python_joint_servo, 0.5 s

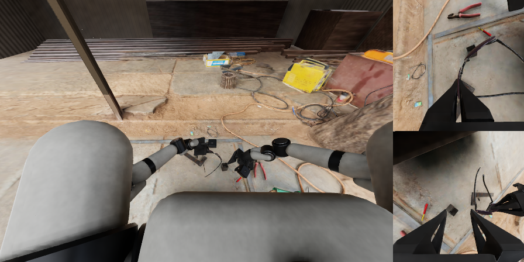R joints -27 57 -56 -95 -45 -37 -30, 393 -131 173, 1 53 -85, 46 75 47, 50. L joints -14 28 -41 -90 -25 7 -47, 504 -7 151, 18 -61 -77, -95 8 -29, 3. Torso joints 53. Base. Camera 63 58 776, 70 1 -72, 1 -100 0
right.servo_j([-0.479, 0.992, -0.970, -1.660, -0.793, -0.642, -0.529])
right.gripper.move(0.050)
left.servo_j([-0.241, 0.481, -0.707, -1.578, -0.428, 0.122, -0.819])
left.gripper.move(0.003)
torso.move(0.053)
base.move(0.000, 0.000, 0.000)

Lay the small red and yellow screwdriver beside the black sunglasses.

right.servo_j([-0.483, 0.926, -0.979, -1.505, -0.640, -0.513, -0.781])
right.gripper.move(0.040)
left.servo_j([-0.200, 0.310, -0.784, -1.612, -0.499, 0.628, -0.694])
left.gripper.move(0.000)
